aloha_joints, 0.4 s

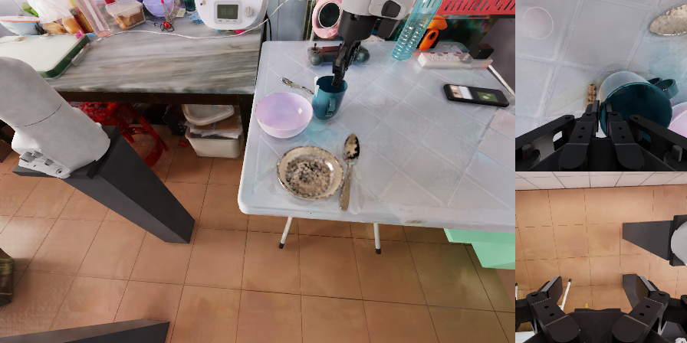R joints -1 -39 0 -154 1 112 46, 321 -252 299, -5 1 -100, -100 4 5, 85. L joints 13 46 6 -79 -8 122 7, 692 457 101, -3 -5 -100, -50 -86 6, 7. Camera 521 -70 441, -7 54 -84, 100 7 -3
[0.227, 0.799, 0.106, -1.384, -0.134, 2.131, 0.115, 0.08, -0.018, -0.688, 0.007, -2.693, 0.018, 1.954, 0.803, 1.00]

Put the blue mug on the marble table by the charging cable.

[0.226, 0.788, 0.105, -1.406, -0.133, 2.141, 0.116, 0.00, -0.018, -0.688, 0.007, -2.693, 0.018, 1.954, 0.803, 1.00]
